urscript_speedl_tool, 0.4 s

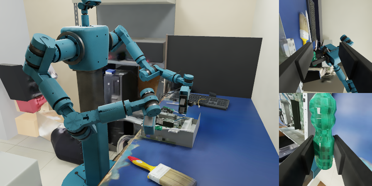R 63 542 975, 11 82 56, -16 57 -80, 25. L 226 476 1067, -29 4 -96, -2 -100 -4, 40. Camera 671, 0 34 94, 100 0 0

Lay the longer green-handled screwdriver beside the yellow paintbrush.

speedl(in_tool([-0.120, 0.125, 0.147, -1.15, -0.11, -0.09]), a=5) # right
rq_move(255) # right
speedl(in_tool([0.000, 0.000, 0.000, 0.00, 0.00, 0.00]), a=5) # left
rq_move(114) # left
